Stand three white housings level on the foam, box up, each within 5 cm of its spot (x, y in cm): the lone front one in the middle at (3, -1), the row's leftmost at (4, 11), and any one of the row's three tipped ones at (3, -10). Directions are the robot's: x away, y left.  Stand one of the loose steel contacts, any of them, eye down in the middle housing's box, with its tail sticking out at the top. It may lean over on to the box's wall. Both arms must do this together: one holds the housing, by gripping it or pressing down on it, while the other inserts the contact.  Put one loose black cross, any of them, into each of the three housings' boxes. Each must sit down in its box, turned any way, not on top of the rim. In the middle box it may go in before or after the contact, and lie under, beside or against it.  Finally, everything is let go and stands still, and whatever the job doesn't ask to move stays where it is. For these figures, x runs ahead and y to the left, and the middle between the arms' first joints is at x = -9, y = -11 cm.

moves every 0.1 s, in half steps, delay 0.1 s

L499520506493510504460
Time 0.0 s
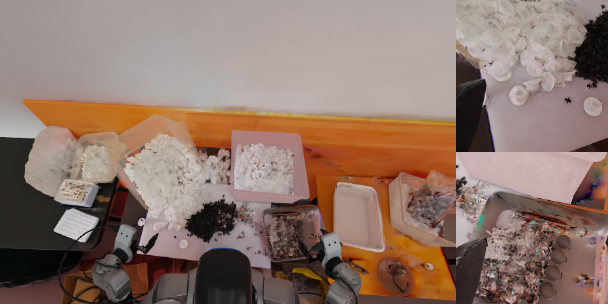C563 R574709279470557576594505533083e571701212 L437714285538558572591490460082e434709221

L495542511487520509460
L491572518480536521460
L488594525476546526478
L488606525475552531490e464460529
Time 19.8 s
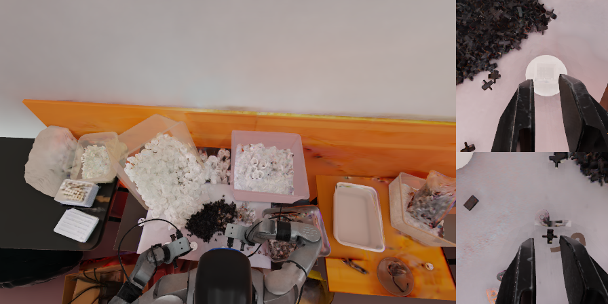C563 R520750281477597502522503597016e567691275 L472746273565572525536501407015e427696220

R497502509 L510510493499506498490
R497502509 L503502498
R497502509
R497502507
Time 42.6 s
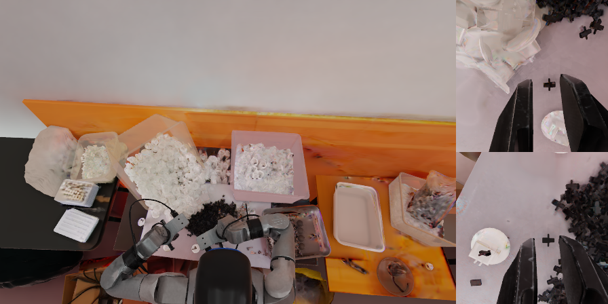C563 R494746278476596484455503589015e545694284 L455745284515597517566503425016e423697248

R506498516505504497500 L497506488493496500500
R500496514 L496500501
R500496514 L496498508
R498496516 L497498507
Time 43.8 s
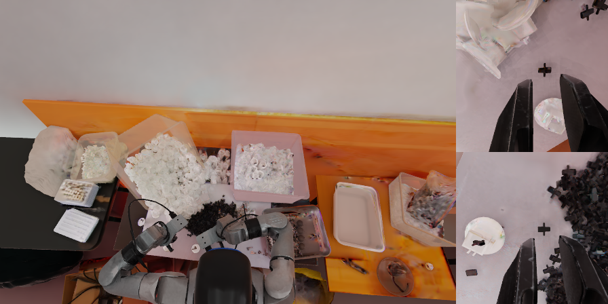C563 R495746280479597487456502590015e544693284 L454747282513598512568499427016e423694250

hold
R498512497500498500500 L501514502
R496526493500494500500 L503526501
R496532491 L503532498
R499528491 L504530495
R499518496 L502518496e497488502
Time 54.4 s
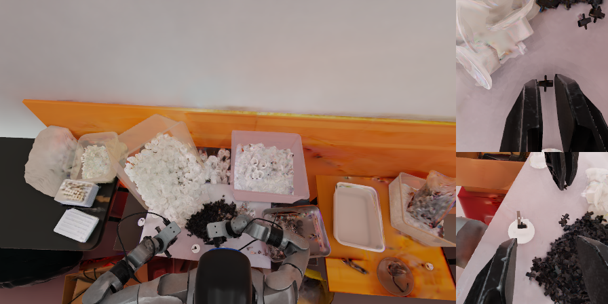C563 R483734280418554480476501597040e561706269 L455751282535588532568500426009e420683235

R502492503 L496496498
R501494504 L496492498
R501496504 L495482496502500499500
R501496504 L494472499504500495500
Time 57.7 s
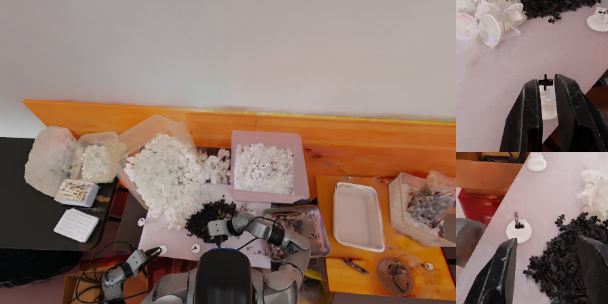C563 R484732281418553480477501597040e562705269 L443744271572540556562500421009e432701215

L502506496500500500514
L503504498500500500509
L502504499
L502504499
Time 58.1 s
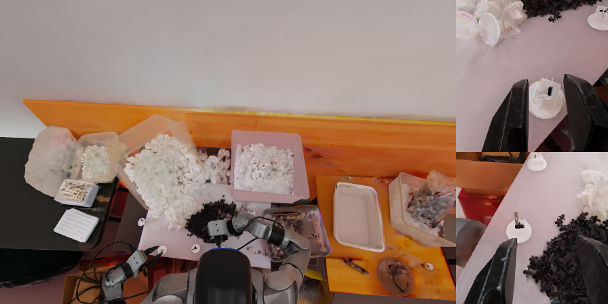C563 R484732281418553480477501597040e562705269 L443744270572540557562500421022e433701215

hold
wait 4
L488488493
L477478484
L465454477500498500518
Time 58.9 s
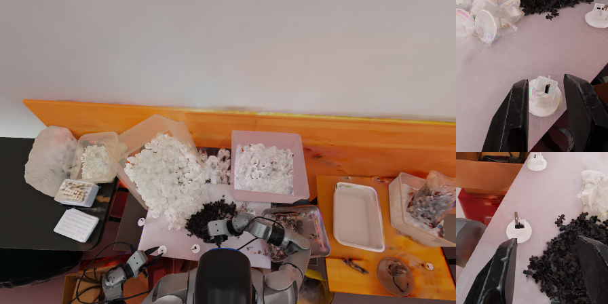C563 R484732281418553480477501597040e562705269 L443744269572541556561499421022e432701214

L459434479503498501518
L468436485504500499510
L479446495
L488468501e490470499
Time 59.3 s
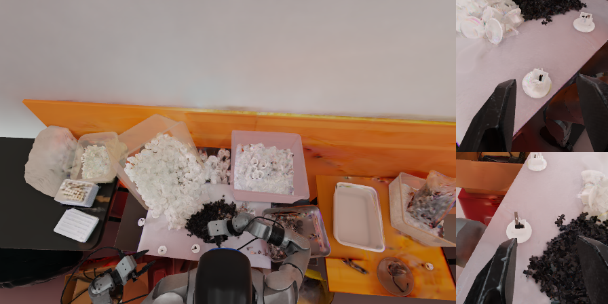C563 R484732281418553480477501597040e562705269 L437736265572541555561499421039e431694212

L494482502e491478504
L498492504
hold
L496498501
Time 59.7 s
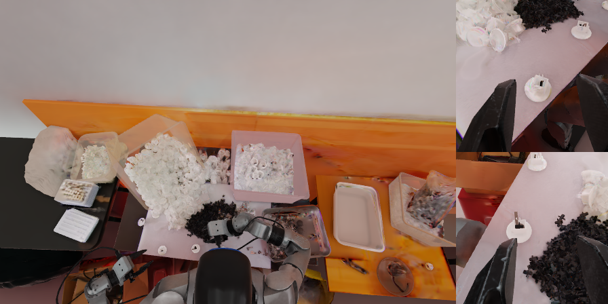C563 R484732281418553480477501597040e562705269 L437733265573540555561499421039e430691212

L496498501
hold
hold
hold
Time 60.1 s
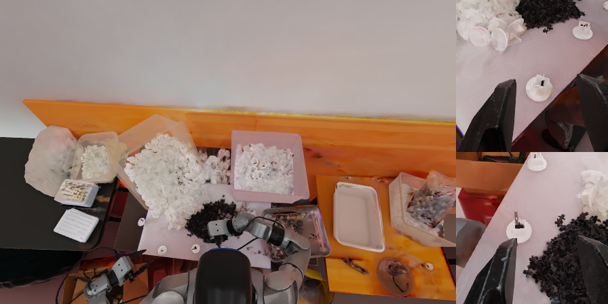C563 R484732281418553480477501597040e562705269 L436732265572540556561499421039e430691212

hold
hold
hold
hold
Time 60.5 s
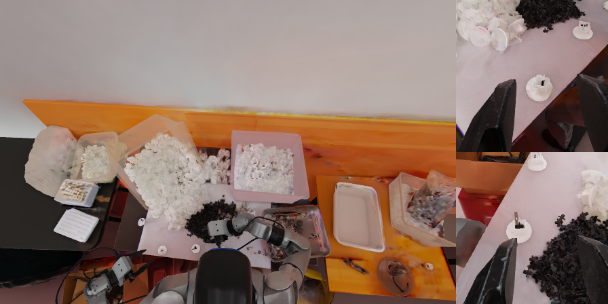C563 R484732281418553480477501597040e562705269 L436732265572540556561500421039e430691212

hold
hold
hold
hold
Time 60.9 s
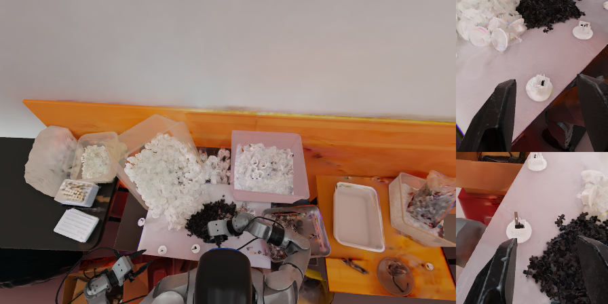C563 R484732281418553480477501597040e562705269 L436732265572540556561500421039e430691212

hold
hold
hold
hold
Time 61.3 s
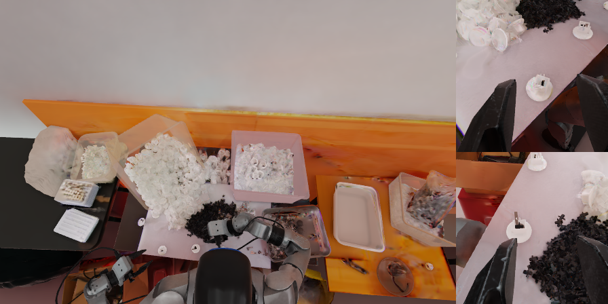C563 R484732281418553480477501597040e562705269 L436732265572540556561500421039e430691212

done
